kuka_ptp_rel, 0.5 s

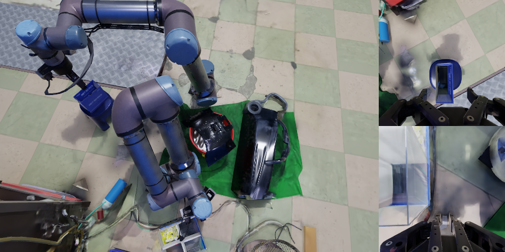R joints 45 -119 161 -131 -91 -84, 225 -365 16, 0 0 -100, -63 78 0, 22. L joints -65 -73 69 -86 -90 135, -498 -57 334, 1 0 -100, -95 32 -1, 88. Camera 171 -354 1132, -13 33 -94, 93 35 0

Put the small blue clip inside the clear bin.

R: PTP_REL {A1 -0.02, A2 0.17, A3 0.04, A4 -0.23, A5 0.04, A6 -0.02}
R: GRIP(21.5)
